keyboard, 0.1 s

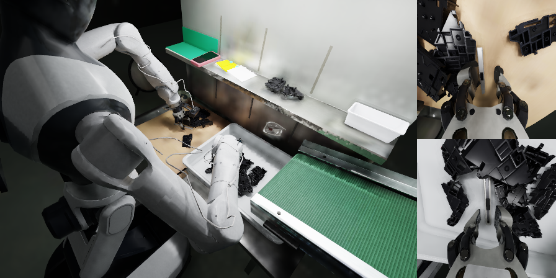R 102 769 546, 13 95 29, 90 0 -43, 31. L -144 781 881, 29 95 -13, -41 0 -91, 32. Camera 803, 0 71 70, 100 0 0

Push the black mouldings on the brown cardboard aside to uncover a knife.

R> x1 L> a3 r2 s1
